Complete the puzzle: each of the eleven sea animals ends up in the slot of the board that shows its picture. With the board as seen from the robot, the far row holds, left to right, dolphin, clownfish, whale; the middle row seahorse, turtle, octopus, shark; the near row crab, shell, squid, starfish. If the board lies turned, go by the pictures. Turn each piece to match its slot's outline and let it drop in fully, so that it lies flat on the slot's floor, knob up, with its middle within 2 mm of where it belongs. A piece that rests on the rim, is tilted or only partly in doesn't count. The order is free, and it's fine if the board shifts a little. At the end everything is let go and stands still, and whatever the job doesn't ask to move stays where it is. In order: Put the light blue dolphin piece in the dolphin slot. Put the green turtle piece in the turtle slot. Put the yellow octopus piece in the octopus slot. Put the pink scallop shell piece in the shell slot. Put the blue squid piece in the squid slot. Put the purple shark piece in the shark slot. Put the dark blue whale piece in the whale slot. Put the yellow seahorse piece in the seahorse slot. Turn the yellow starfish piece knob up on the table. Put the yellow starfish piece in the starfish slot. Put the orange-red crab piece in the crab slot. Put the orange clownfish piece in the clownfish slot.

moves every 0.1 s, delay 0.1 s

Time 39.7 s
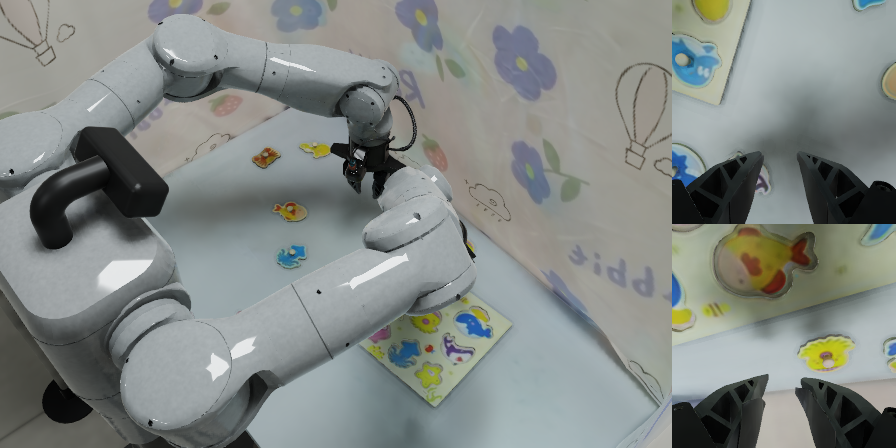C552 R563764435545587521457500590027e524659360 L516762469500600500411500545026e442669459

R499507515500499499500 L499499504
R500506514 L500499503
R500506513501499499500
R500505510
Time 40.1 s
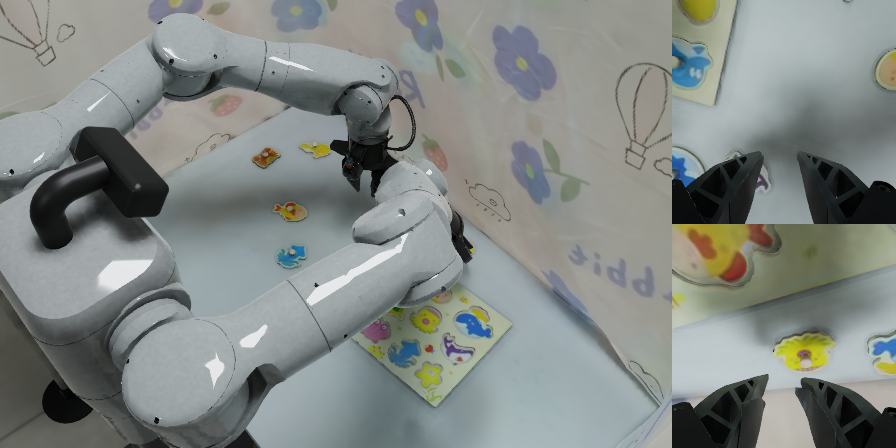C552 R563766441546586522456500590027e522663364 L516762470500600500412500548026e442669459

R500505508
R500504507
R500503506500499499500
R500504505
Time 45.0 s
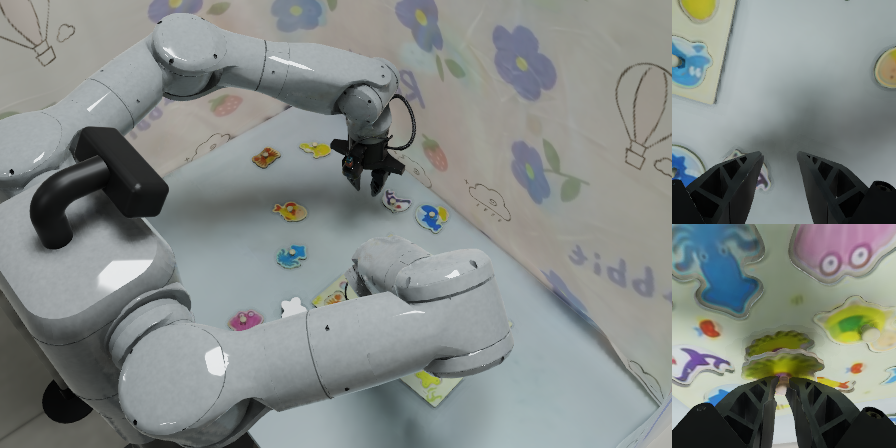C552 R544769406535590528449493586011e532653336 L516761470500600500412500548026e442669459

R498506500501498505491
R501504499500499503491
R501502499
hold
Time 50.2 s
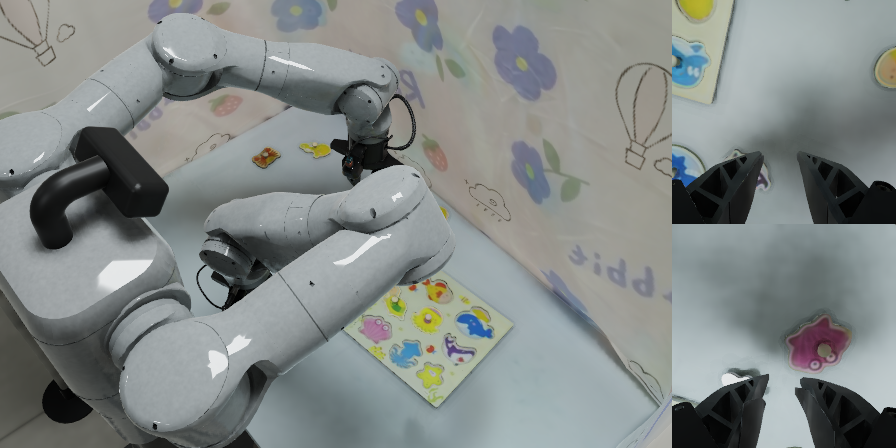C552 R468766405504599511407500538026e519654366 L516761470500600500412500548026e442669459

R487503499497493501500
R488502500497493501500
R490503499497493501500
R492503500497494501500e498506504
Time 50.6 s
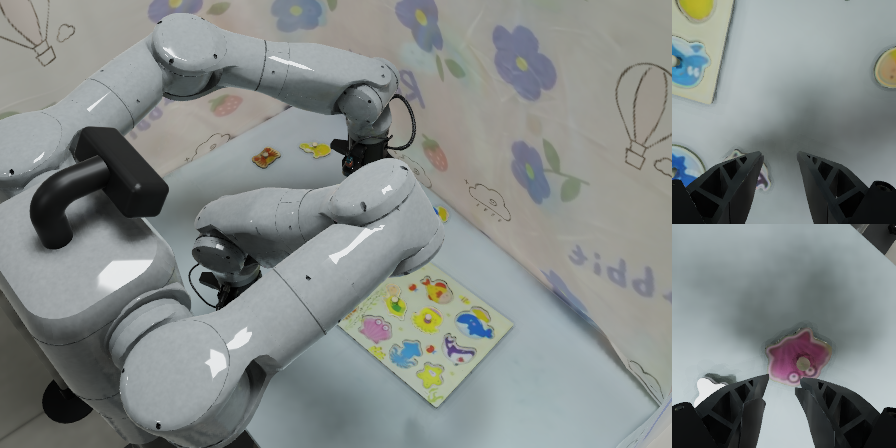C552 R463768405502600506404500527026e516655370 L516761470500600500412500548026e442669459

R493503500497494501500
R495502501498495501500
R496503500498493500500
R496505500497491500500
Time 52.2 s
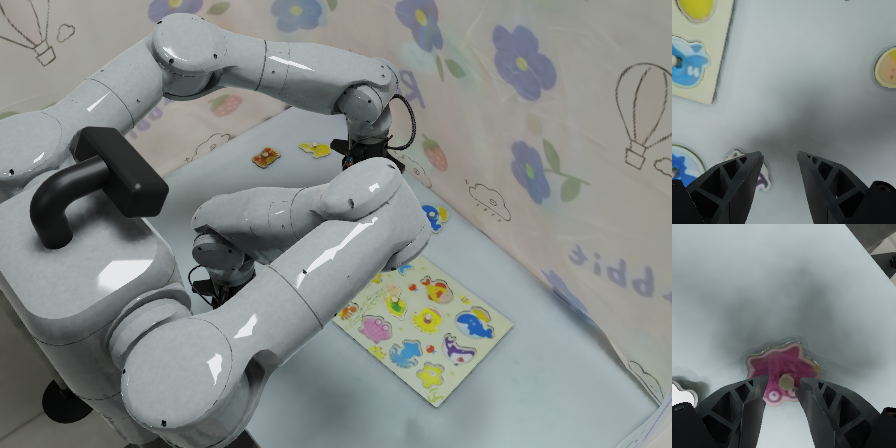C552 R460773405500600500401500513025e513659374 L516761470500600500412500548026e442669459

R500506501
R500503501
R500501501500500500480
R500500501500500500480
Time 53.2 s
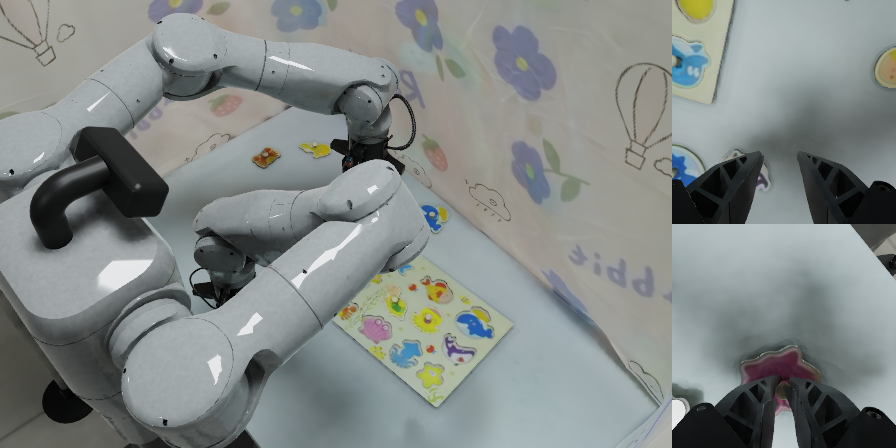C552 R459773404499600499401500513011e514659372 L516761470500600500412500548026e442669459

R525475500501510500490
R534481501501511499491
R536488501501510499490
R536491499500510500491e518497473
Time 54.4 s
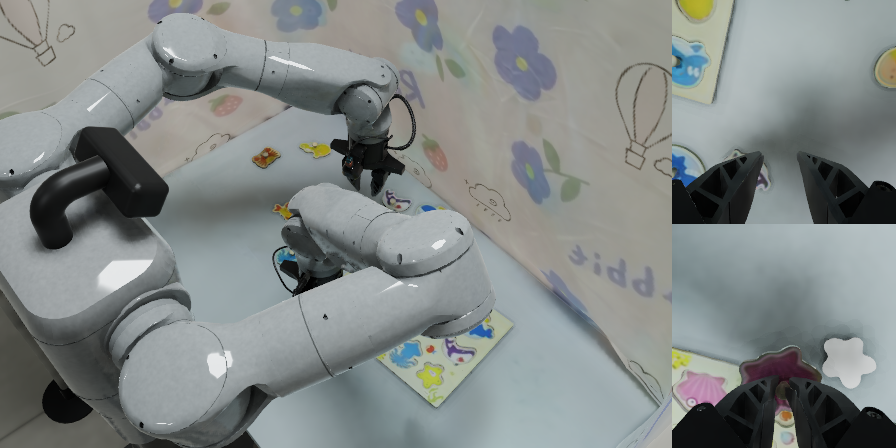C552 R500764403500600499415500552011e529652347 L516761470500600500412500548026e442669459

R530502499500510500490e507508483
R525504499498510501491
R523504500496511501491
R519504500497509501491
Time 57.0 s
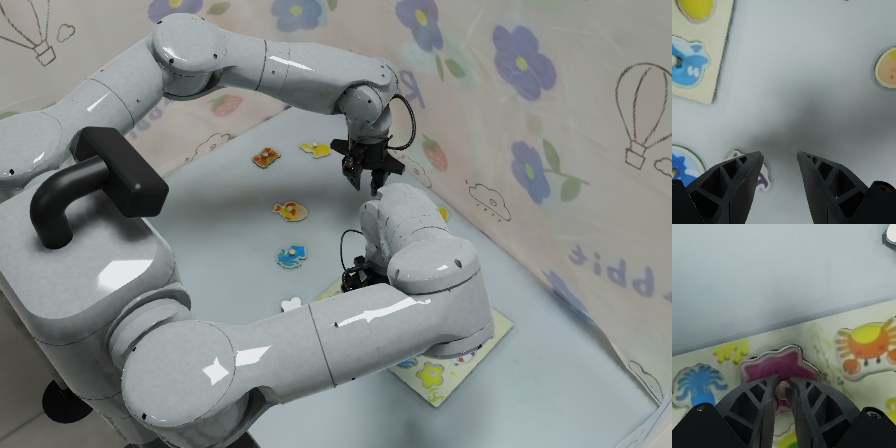C552 R519772401489598485450508587011e530662347 L516761470500600500412500548026e442669459

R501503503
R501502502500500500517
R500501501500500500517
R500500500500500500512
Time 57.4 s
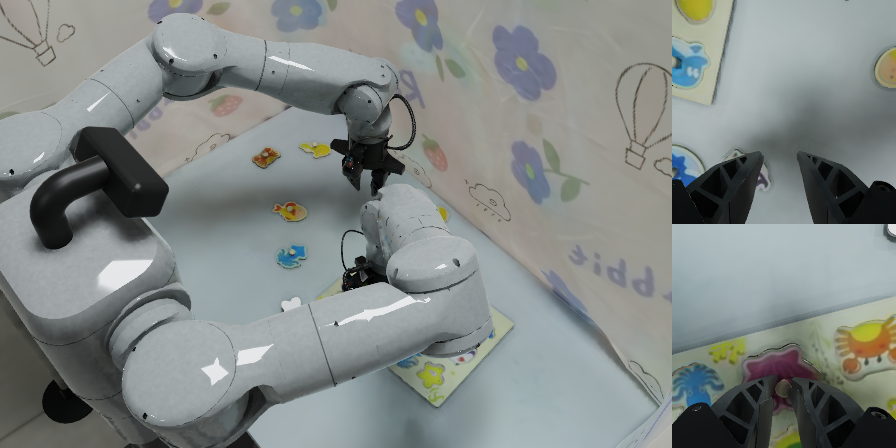C552 R519773402489598485451508587025e530662348 L516761470500600500412500548026e442669459

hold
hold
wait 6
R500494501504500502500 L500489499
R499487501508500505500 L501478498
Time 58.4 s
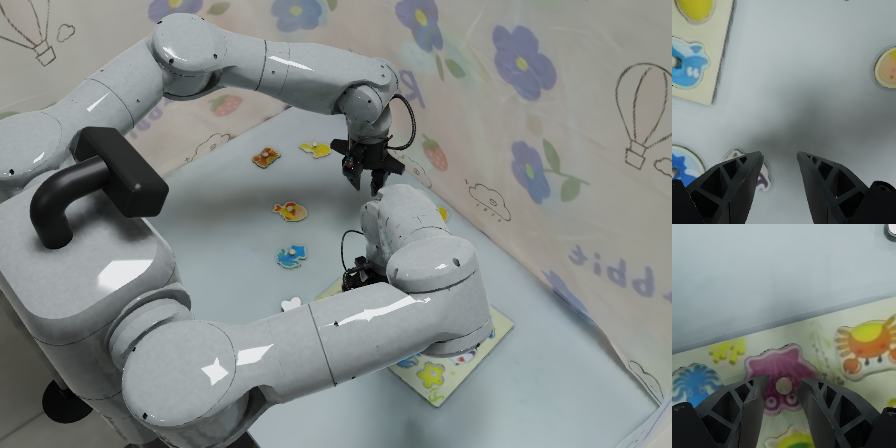C552 R519772402488598487450506587026e530662347 L516760470499600500412500548026e442668459

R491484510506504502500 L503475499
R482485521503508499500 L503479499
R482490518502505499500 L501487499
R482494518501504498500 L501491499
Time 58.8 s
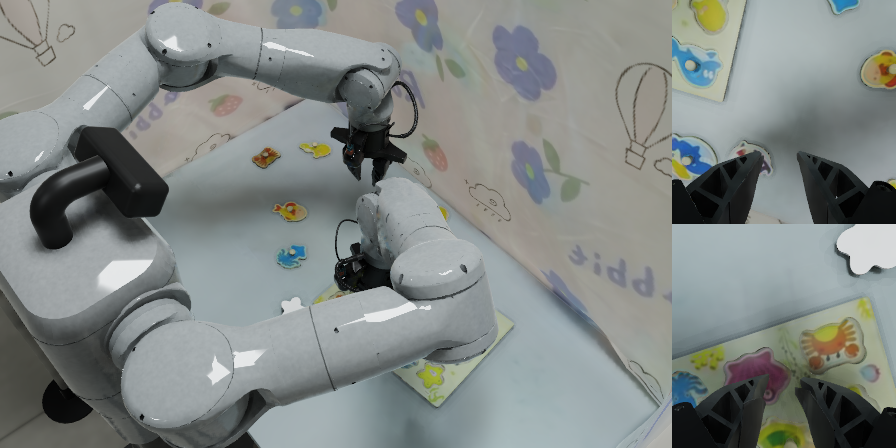C552 R514767408486599494457500590026e530660347 L517752470500600500412500548026e441664460

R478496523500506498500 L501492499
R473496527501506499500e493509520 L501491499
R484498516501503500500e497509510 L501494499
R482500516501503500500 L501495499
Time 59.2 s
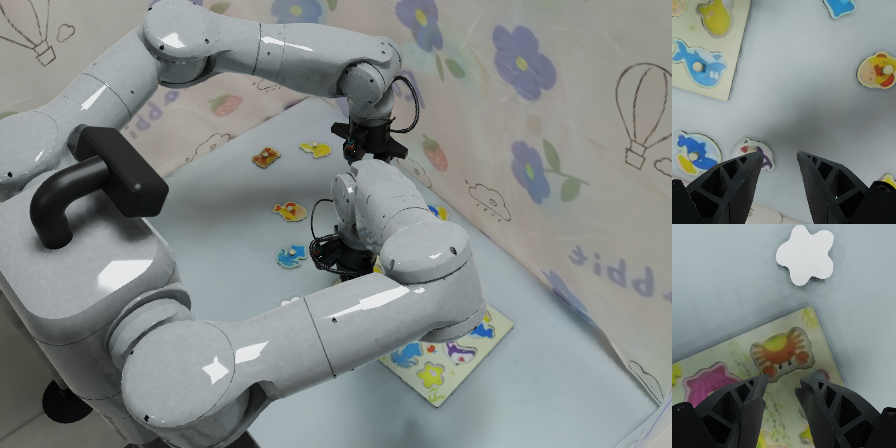C552 R506766416488599496464500593026e528661353 L517750470500600500412500548026e441663460

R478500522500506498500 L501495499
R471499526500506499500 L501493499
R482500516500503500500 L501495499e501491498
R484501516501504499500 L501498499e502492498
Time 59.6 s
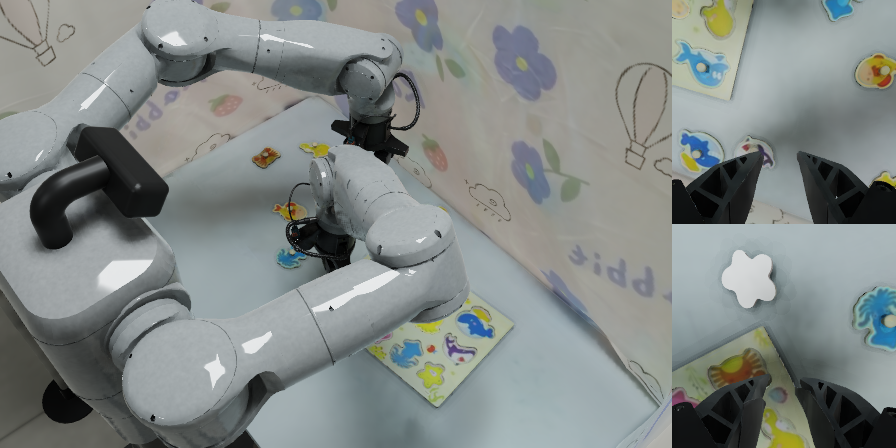C552 R498766424490599497471500596026e524663361 L517748469500600499412501547026e441662460

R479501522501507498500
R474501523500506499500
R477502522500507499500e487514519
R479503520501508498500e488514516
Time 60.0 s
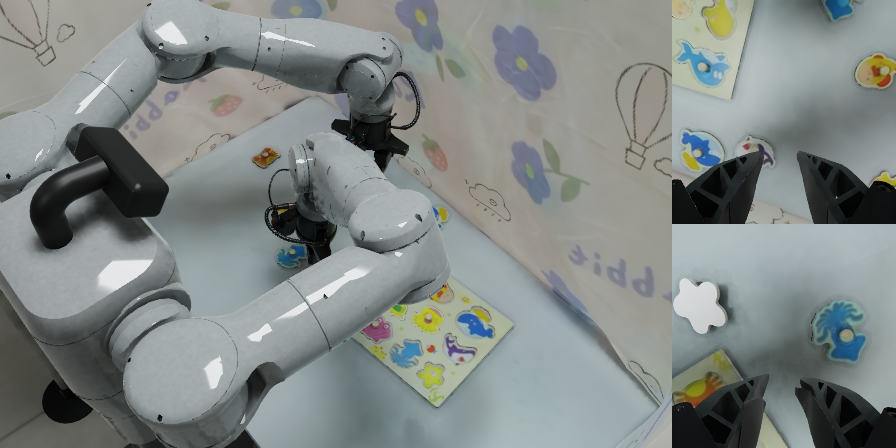C552 R490766433493600498482500598026e519666368 L517748469500600500412500548026e441661459

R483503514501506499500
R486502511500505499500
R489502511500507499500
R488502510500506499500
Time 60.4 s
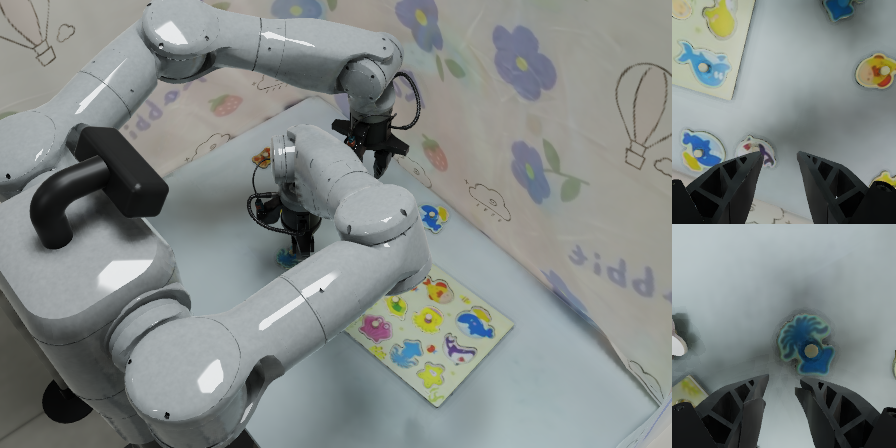C552 R485767438495600500490500599026e516669372 L517748469500600500412500548026e441660459

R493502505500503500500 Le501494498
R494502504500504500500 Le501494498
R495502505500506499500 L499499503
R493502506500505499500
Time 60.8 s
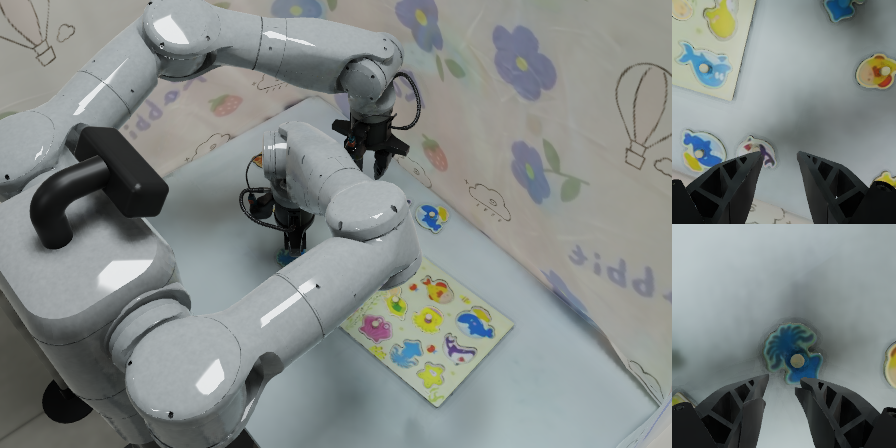C552 R483768440497600500498500600026e513671375 L517748469500600500412500548026e442659459

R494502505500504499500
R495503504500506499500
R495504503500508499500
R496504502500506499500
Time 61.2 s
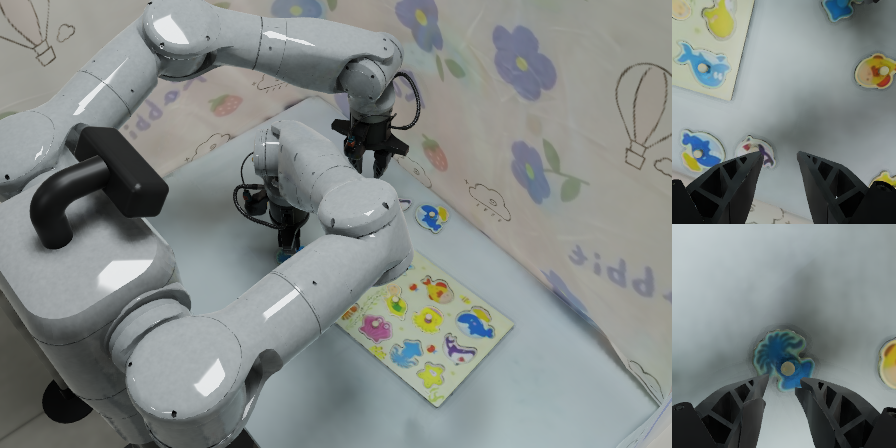C552 R481769442500600500507500600026e511672377 L517748469500600500412500548026e442659459

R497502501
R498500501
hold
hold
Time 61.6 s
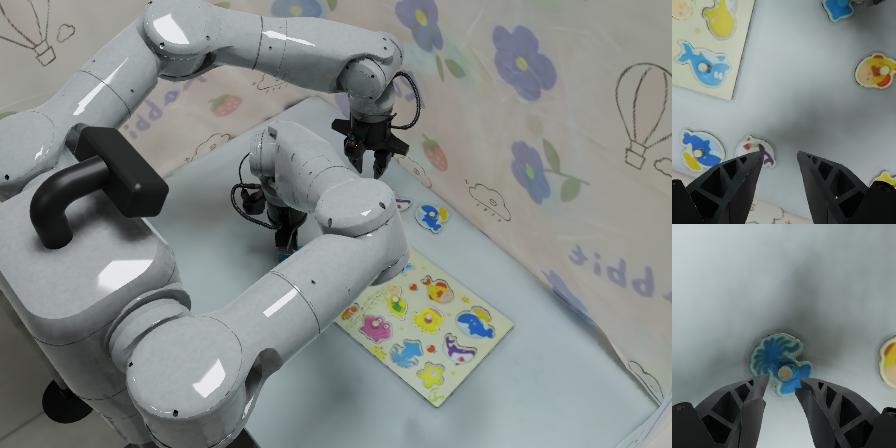C552 R481770442500600500509500600026e510673378 L517748469500600500412500548026e442659459

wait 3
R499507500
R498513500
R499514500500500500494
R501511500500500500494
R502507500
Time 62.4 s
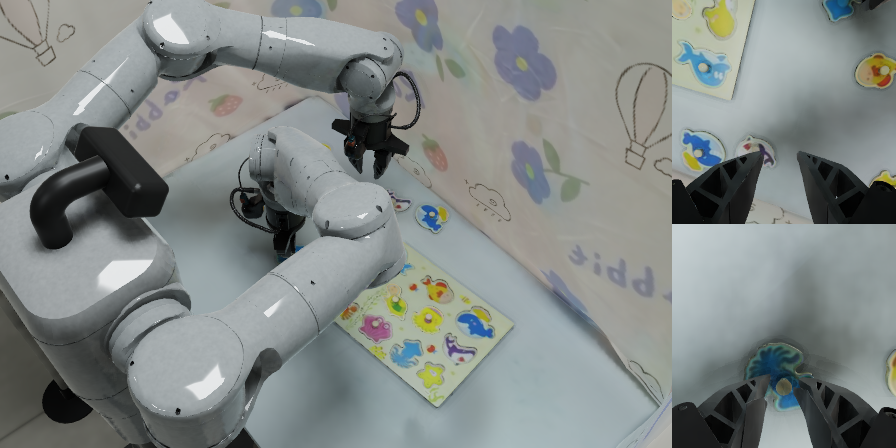C552 R480774443499600500510500599021e509675378 L517748469500600500412500548026e442659459

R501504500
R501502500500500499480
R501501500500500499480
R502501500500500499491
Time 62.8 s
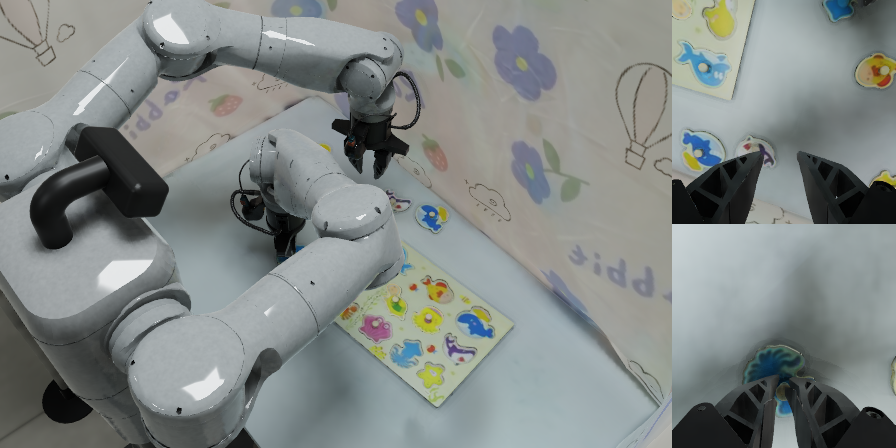C552 R480775443499600500510500599011e509676378 L517748469500600500412500548026e442659459

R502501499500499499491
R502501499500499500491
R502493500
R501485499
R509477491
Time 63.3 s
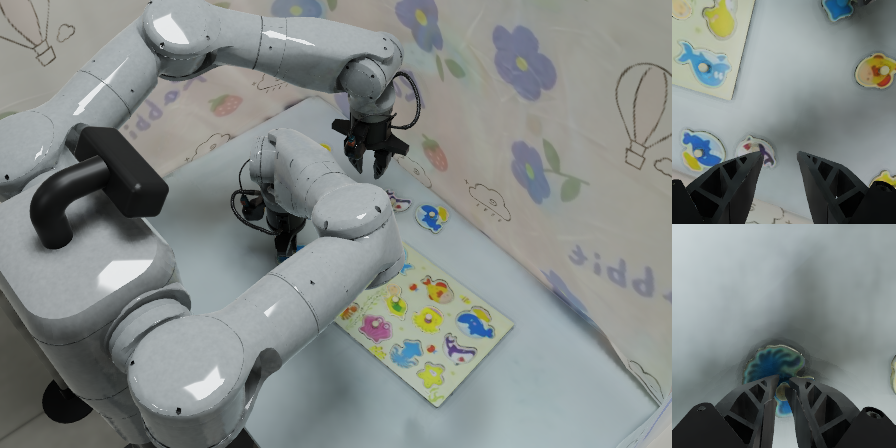C552 R480774442500600500509500600011e510675378 L517748469500600500412500548026e442659459

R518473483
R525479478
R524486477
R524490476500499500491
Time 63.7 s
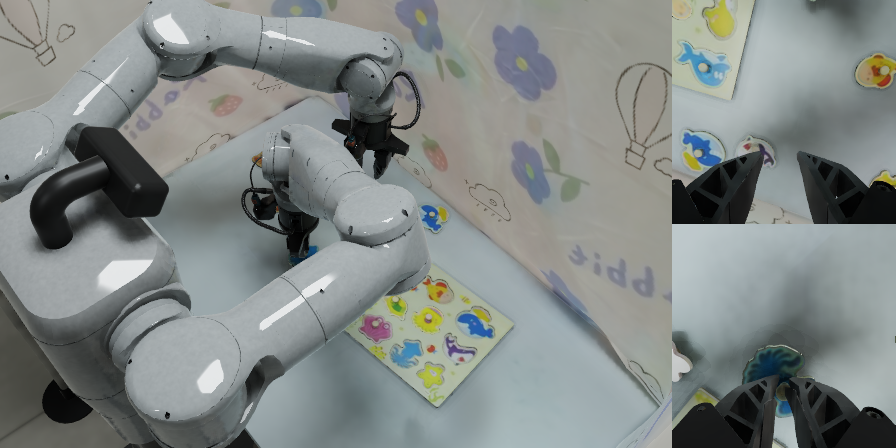C552 R489765434499600500509500600011e518668370 L517748469500600500412500548026e442659459

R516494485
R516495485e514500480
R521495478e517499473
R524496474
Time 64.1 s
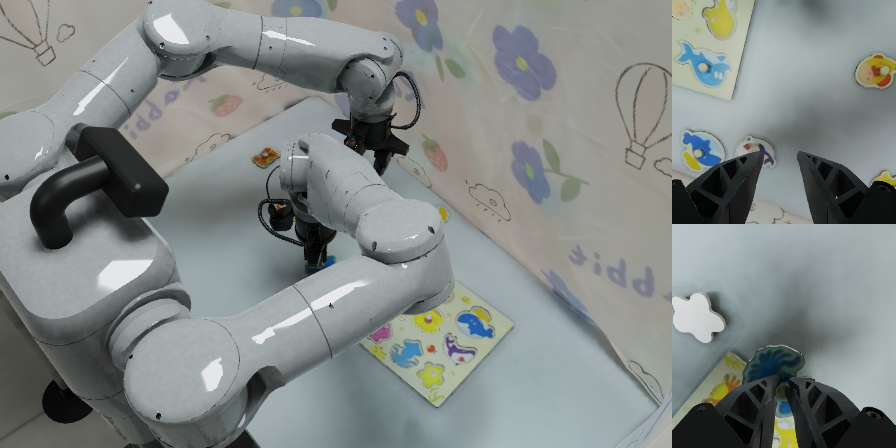C552 R497764426500600500508500600011e524666361 L517748469500600500412500548026e442659459

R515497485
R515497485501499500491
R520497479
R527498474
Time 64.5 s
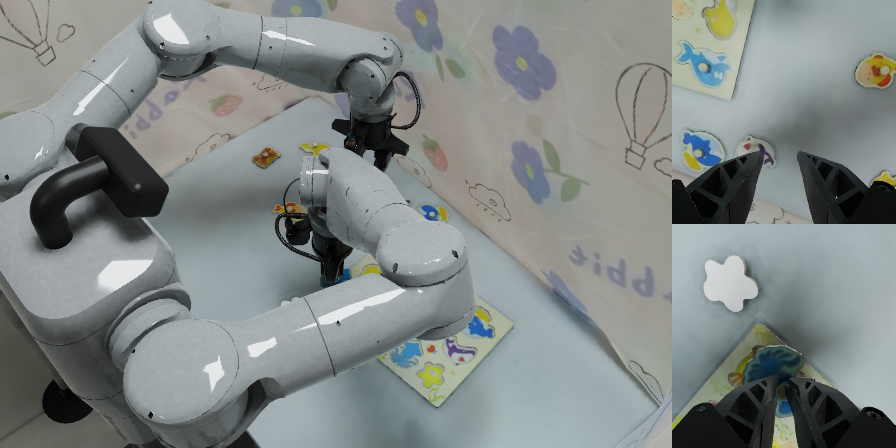C552 R504763418500600500507500600011e528664352 L517748469500600500412500548026e442659459

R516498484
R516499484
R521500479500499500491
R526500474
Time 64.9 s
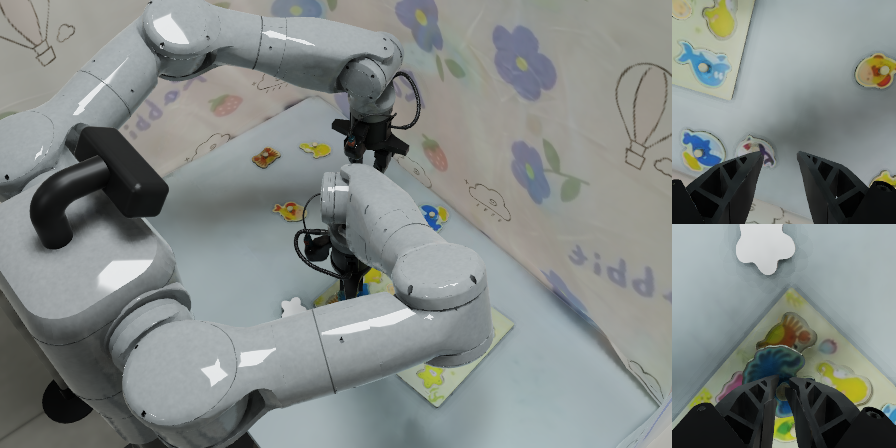C552 R513763409500600500507500600011e532663343 L517748469500600500412500548026e442659459

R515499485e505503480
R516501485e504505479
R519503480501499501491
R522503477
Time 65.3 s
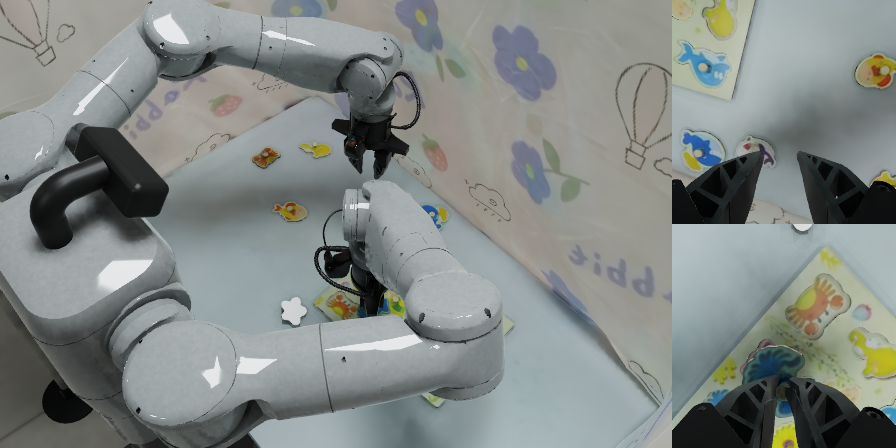C552 R521764402500600500506500600011e534663334 L517748469500600500412500548026e442659459

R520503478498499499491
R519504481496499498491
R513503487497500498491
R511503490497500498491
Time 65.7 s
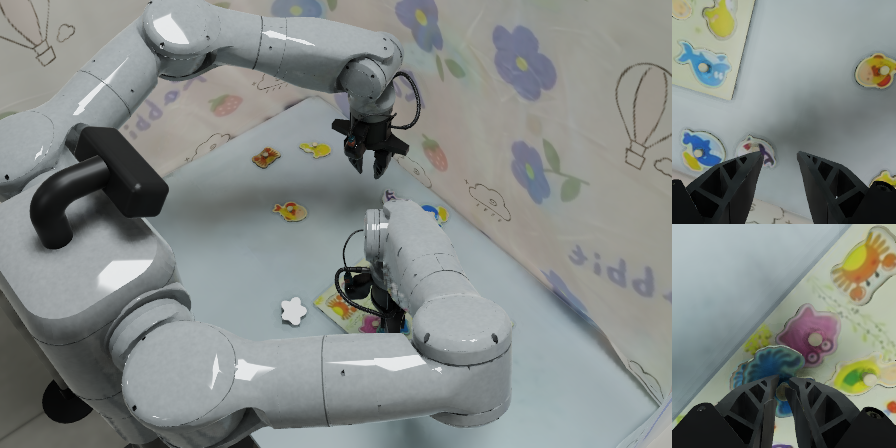C552 R527766395502600497505503600011e534663329 L517748469500600500412500548026e442659459

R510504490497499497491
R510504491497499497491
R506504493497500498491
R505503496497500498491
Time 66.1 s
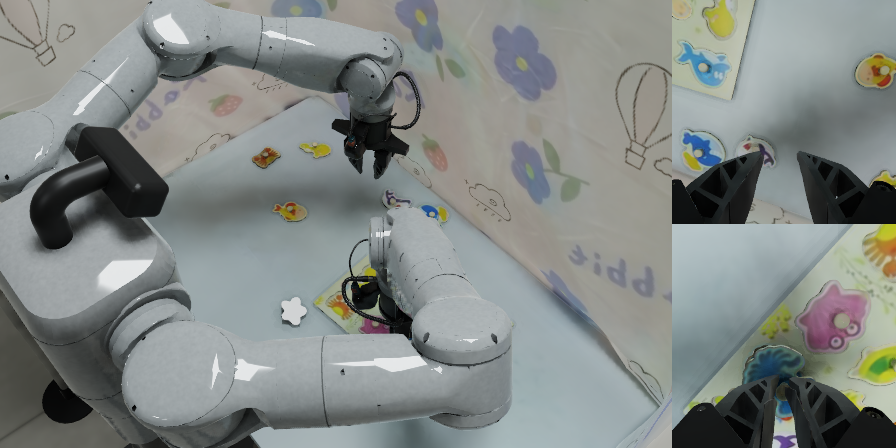C552 R532768390506600492505508600011e534663329 L517748469500600500412500548026e442659459

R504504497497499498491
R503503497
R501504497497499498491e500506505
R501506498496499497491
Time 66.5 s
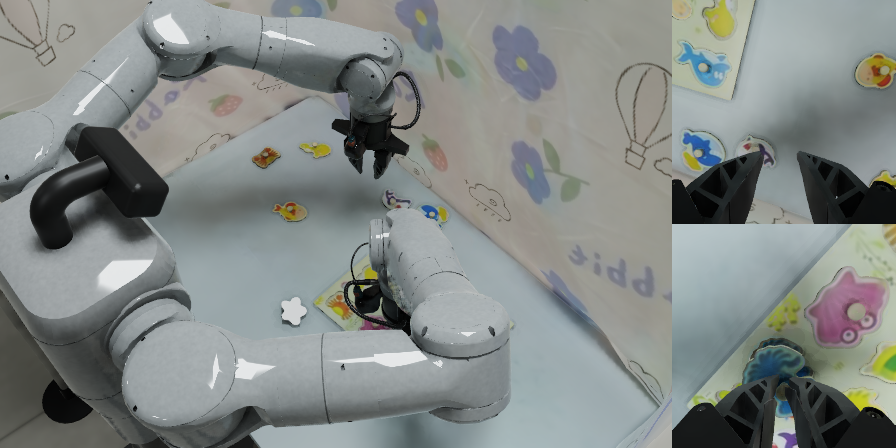C552 R533769389509599489504511599011e534664330 L517748469500600500412500548026e442659459

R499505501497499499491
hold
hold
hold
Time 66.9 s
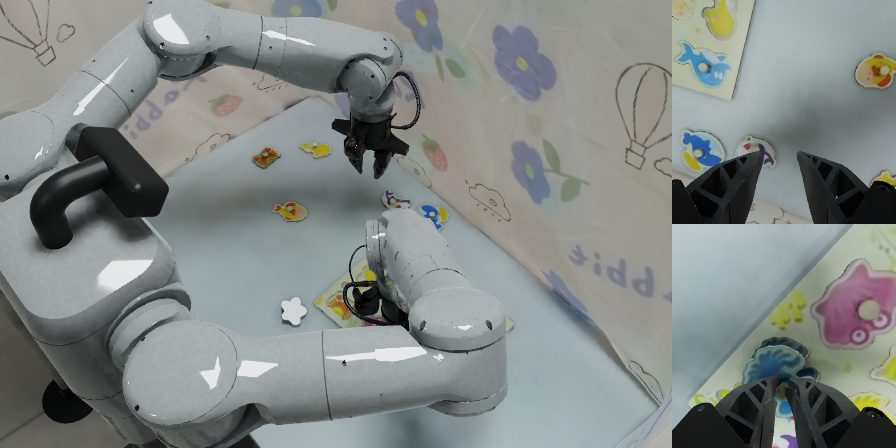C552 R533771389511598486503514599011e534665332 L517748469500600500412500548026e442659459

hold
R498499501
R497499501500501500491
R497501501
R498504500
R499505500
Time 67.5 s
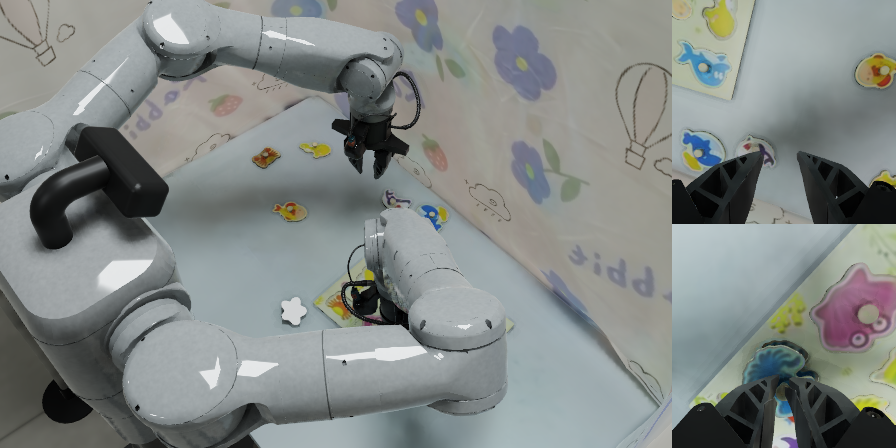C552 R532771388510598485504515599011e534665333 L517748469500600500412500548026e442659459

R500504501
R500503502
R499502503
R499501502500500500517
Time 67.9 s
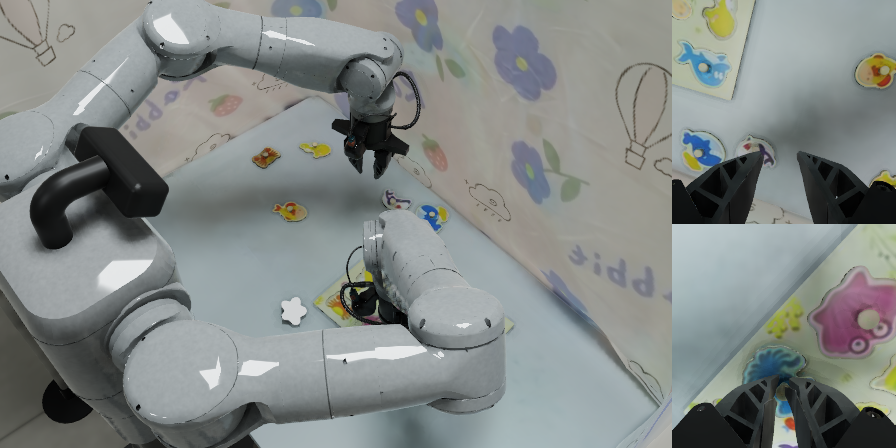C552 R532772389510598485504515599011e534666333 L517748469500600500412500548026e442659459

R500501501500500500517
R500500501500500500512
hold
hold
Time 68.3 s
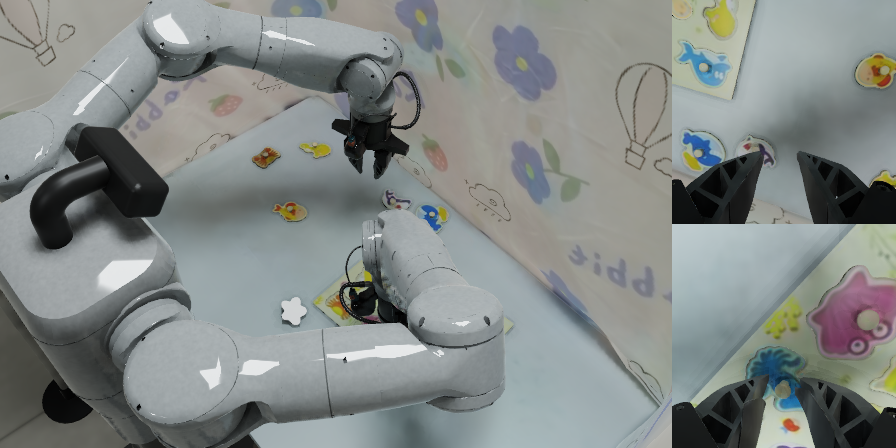C552 R532773389510598485504515599026e534666334 L517748469500600500412500548026e442659459

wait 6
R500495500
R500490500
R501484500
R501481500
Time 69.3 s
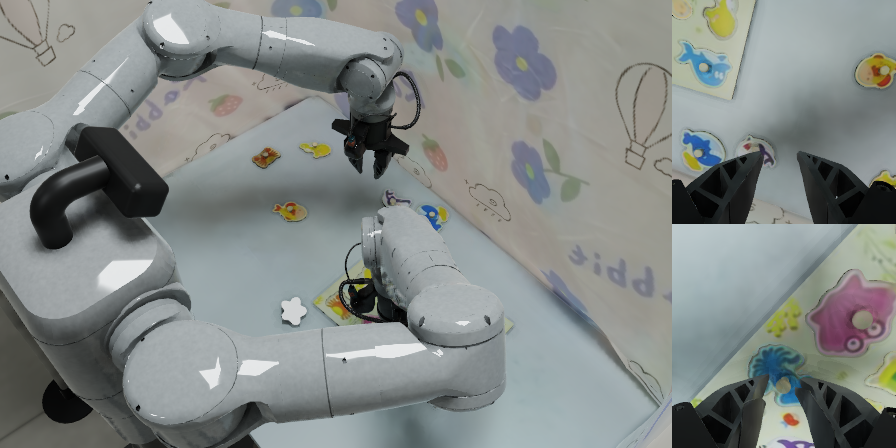C552 R532769389510598485504515599026e534665333 L517748469500600500412500548026e442659459

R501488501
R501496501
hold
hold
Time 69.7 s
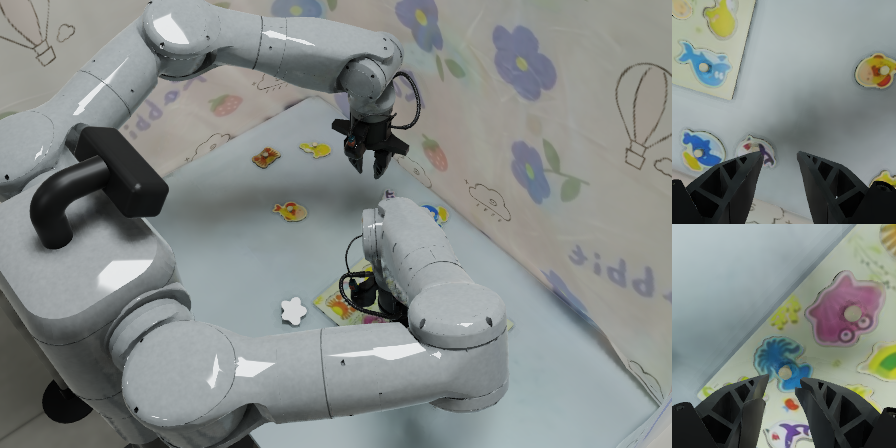C552 R532766390510598485504515599026e534662333 L517748469500600500412500548026e442659459

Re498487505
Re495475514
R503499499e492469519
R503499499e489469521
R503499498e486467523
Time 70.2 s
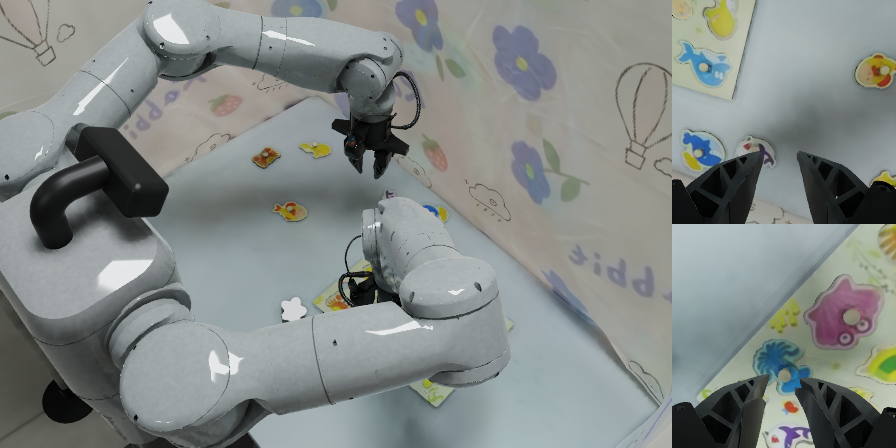C552 R531767390510598485503515599026e531654338 L517748469500600500412500548026e442659459

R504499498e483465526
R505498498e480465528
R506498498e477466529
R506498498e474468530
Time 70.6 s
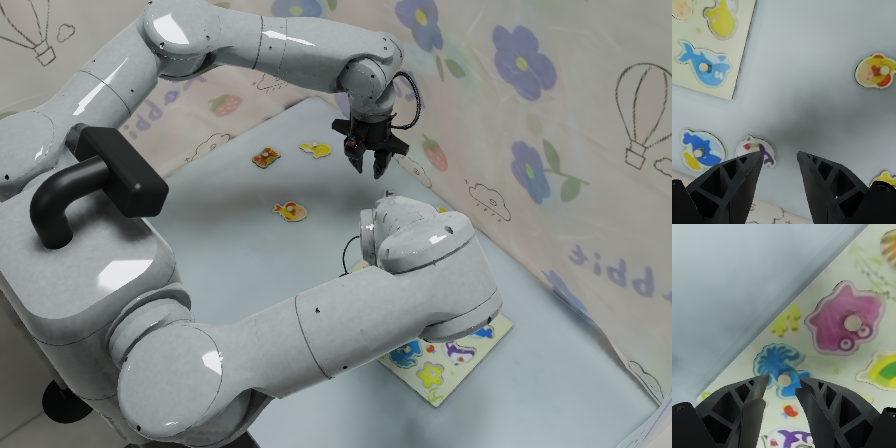C552 R530767390509598485502515599026e526645347 L517748469500600500412500548026e442659459

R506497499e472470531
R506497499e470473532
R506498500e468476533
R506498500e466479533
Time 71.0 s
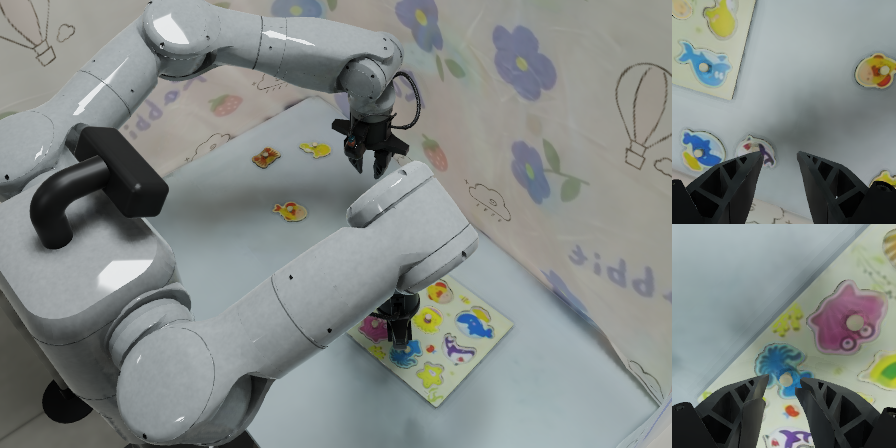C552 R530767389509598484502516599026e518638356 L517748469500600500412500548026e442659459

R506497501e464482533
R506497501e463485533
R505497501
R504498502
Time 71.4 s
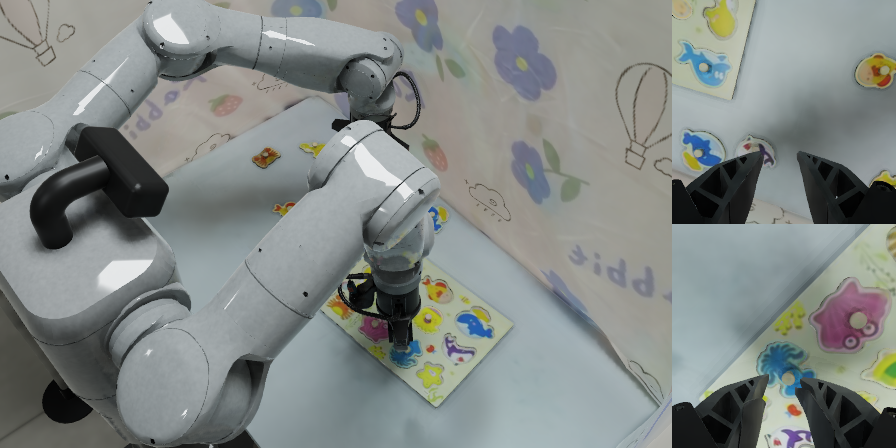C552 R532767389511598484503516599026e510634364 L517748469500600500412500548026e442659459

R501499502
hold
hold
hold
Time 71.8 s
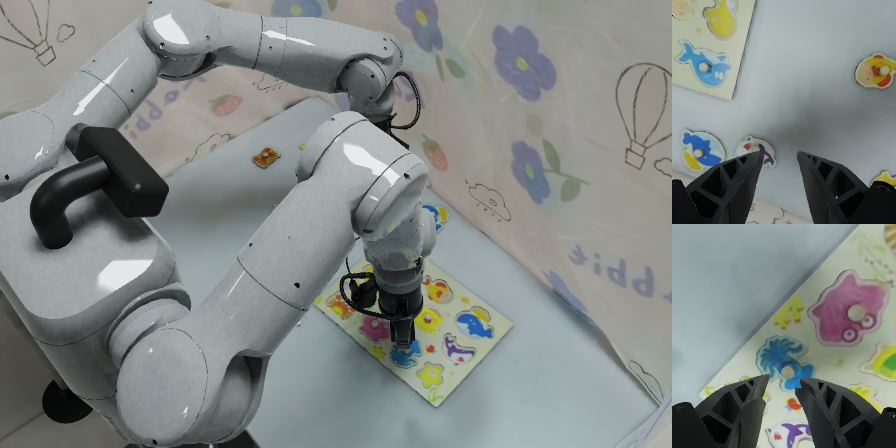C552 R532766389510598485504515599026e508633366 L517748469500600500412500548026e442659459

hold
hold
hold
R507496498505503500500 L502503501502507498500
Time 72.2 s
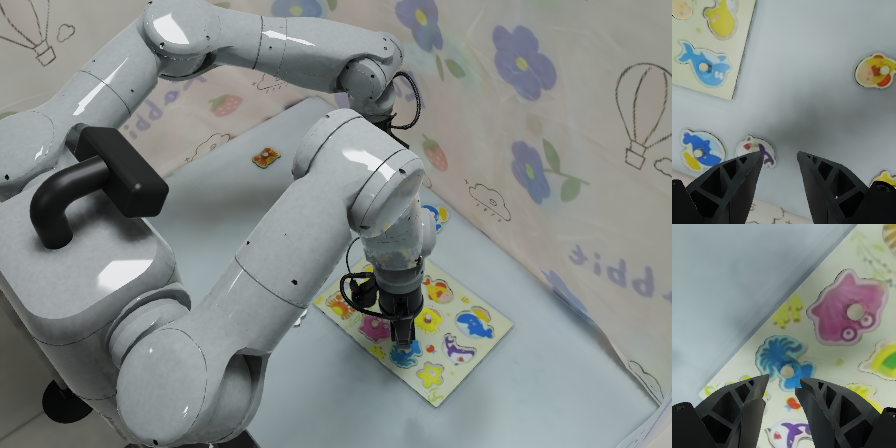C552 R532766389510598485504515599026e508632365 L517748469500600500412500548026e442659459

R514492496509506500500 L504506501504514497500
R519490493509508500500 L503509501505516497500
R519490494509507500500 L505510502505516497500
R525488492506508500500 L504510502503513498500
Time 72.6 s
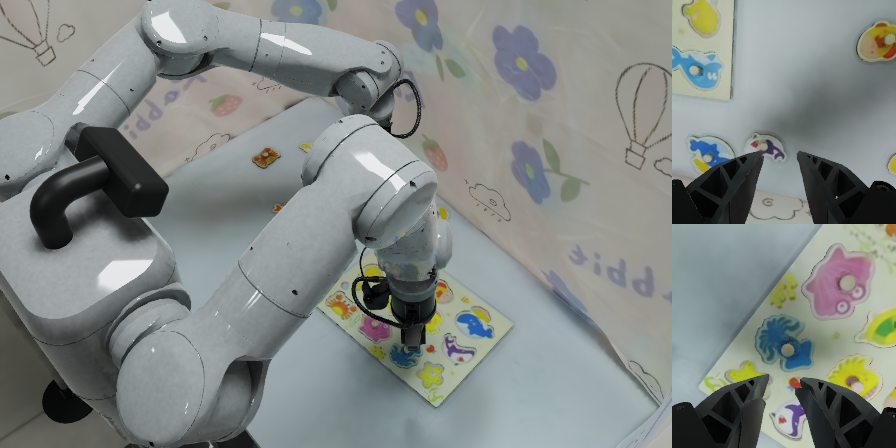C552 R538763388509600497513501599026e510629359 L520750471506600507425500566026e441659459

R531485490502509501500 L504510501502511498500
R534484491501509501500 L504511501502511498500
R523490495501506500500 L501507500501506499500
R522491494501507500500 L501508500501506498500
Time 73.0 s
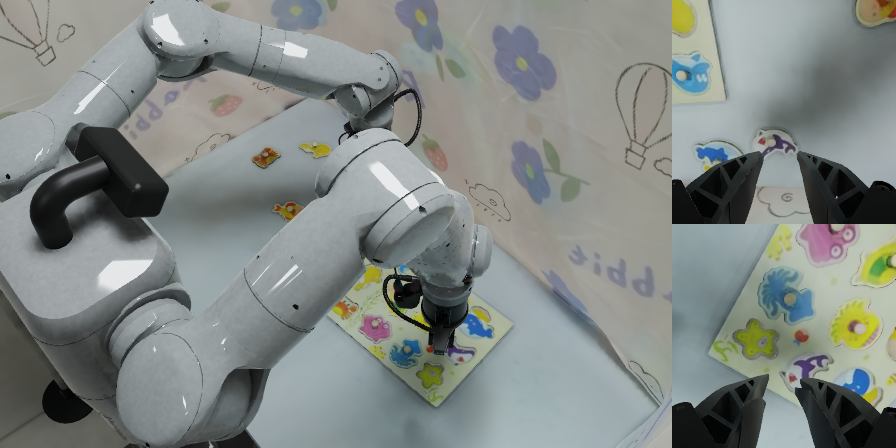C552 R549758384508600498523500597026e514628353 L522754471510599508435500576026e441660460

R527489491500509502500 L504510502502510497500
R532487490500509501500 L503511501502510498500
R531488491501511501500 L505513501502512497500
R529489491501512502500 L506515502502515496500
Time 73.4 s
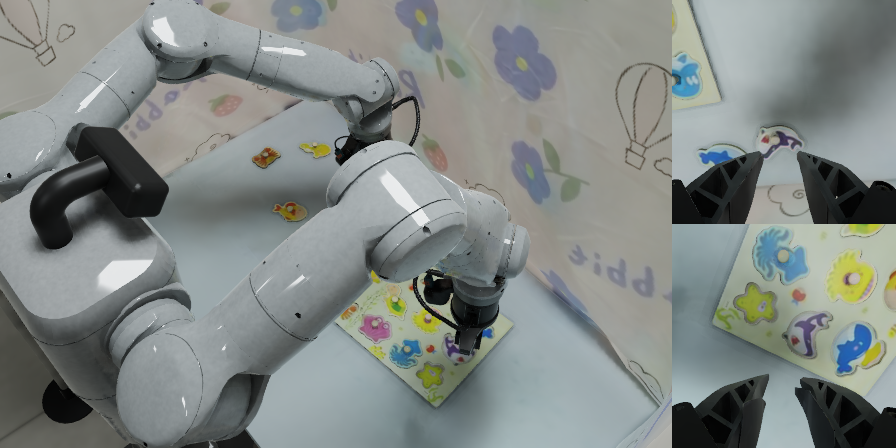C552 R560753381505600498536500593026e516629349 L525757472517598510449500586026e440662460

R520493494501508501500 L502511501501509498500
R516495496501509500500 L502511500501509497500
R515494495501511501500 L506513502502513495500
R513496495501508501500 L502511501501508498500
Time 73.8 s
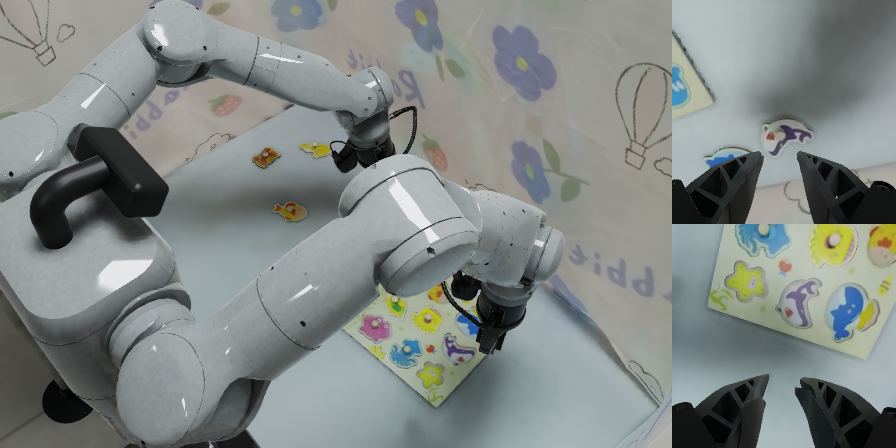C552 R567750379503600498547500588026e518630347 L527761473524597510462500593026e439665461

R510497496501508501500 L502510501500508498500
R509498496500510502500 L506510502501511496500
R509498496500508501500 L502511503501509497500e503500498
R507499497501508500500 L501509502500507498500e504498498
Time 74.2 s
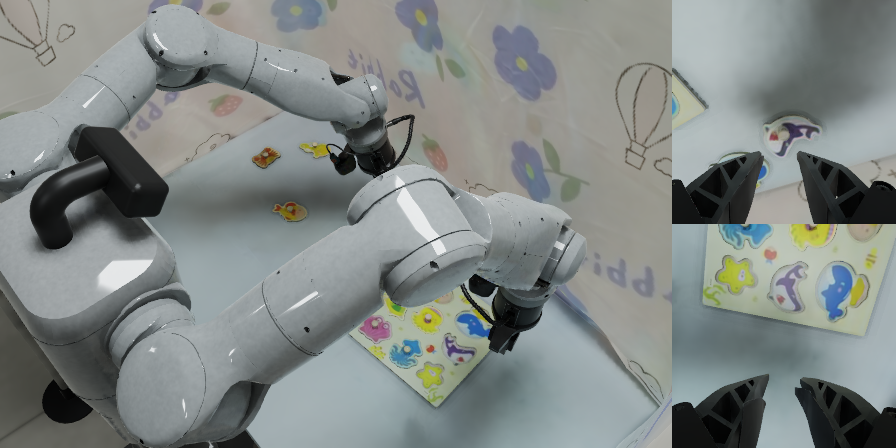C552 R571748378501600499558500582026e520632345 L529765473530595507476501597026e439667462

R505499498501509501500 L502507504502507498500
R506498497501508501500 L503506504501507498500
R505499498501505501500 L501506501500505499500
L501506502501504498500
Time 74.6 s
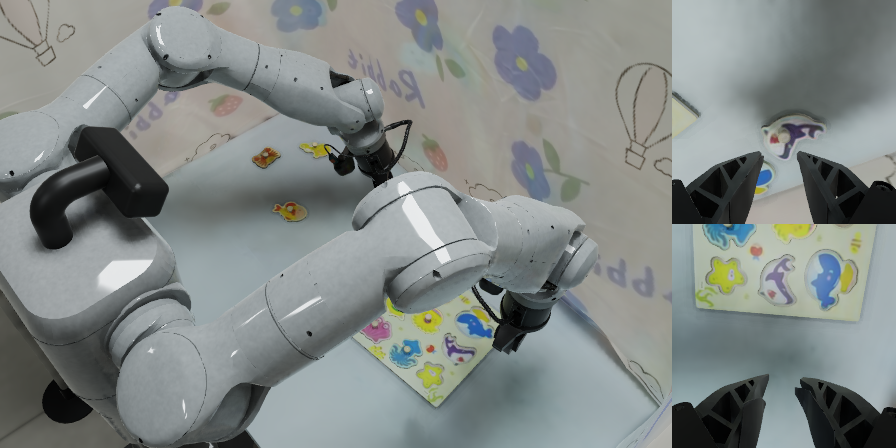C552 R573747377500600500566500575026e521632344 L530767474533594504486500599026e439667461

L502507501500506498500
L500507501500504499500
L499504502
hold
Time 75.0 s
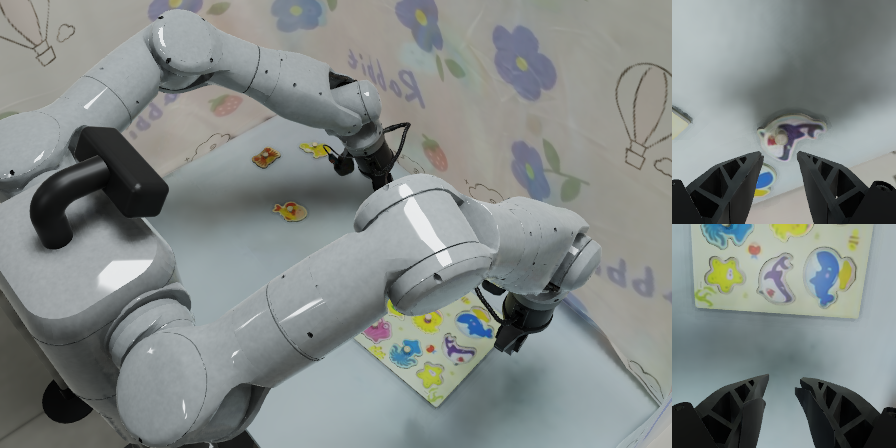C552 R573747377500600500567500574026e522633343 L531769474536593503492500600026e440668461

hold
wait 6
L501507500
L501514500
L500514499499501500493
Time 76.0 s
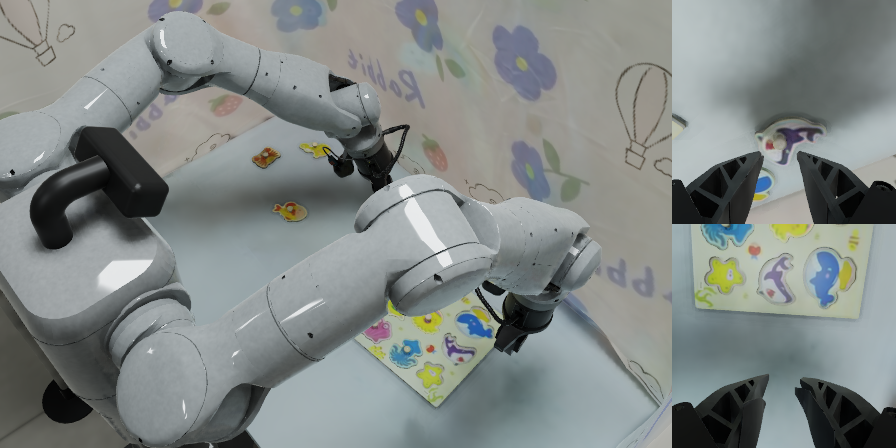C552 R573747377500600501567500574026e522633343 L531771475536593503492500600026e440669461

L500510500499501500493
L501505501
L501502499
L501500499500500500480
